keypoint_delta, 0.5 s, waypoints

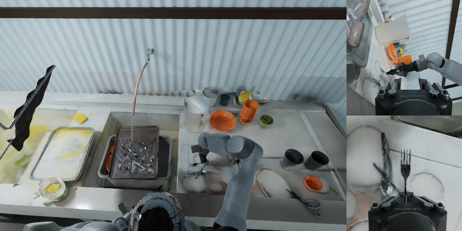R 183 1236 604, 1 100 1, -19 0 98, 4. L -97 1089 379, 70 1 72, 19 -97 -17, 41. Camera 1296, -1 76 65, 100 2 0

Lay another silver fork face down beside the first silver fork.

R496445441524498532501499508 L543504526512495487514505488
